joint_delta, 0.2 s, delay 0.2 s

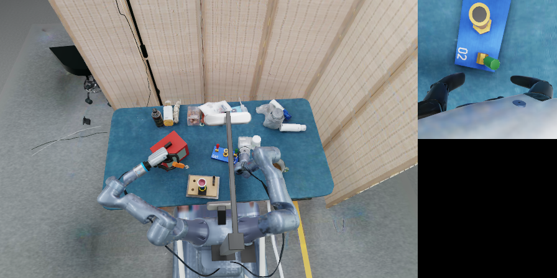R joints 99 -86 -9 -93 30 64 -32, 472 -147 92, 2 20 -98, 99 -13 -1, 64, tips -3 85 132, -15 136 148, -20 78 91, -37 79 82, -54 81 72. L joints -39 -69 12 -59 110 100 -64, 323 208 270, -35 -85 -39, 70 -52 49, 20, tips -1 97 117, 18 115 148, 19 79 82, 36 83 73, 54 83 67. Camera -119 46 1397, 46 -1 -89, -4 -100 -2

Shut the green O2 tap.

R515404511571543540492509t500500500i500499500m500500499 L500500500500500500500480t500500501l500500500
